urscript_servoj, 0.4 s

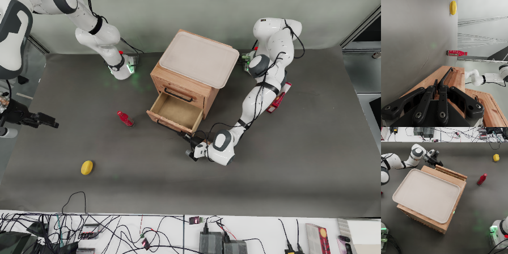R joints -10 77 -38 -53 -35 109 22, 545 -567 93, -51 -79 -33, -13 -31 94, 13. Camera 841 -464 1046, -34 -4 -94, -1 100 -4
servoj([-0.1692, 1.3409, -0.6584, -0.9296, -0.6079, 1.8964, 0.3784])
rq_move(217)

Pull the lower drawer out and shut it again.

servoj([-0.0769, 1.2097, -0.6769, -1.2207, -0.6475, 1.9807, 0.4557])
rq_move(255)
